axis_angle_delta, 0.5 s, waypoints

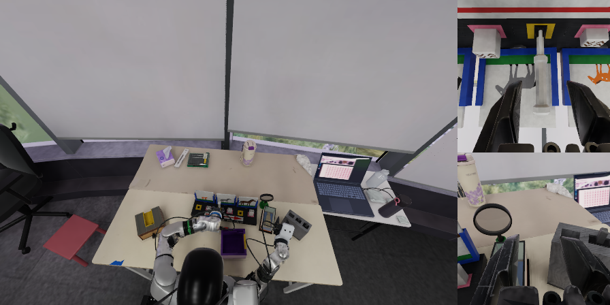R 313 -319 169, 96 -20 -17, -21 -98 -5, 38. L 375 2 96, 75 -3 -66, 4 100 0, 41. Camera -56 -62 1019, 67 3 -74, 8 -100 3

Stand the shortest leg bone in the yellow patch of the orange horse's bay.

right position: -0.9 -7.0 -1.8; rotation: -0.03 0.22 -0.97 24.2; gripper: 3.9
left position: -0.7 -0.1 0.6; rotation: -0.45 0.25 -0.86 0.4; gripper: 4.2
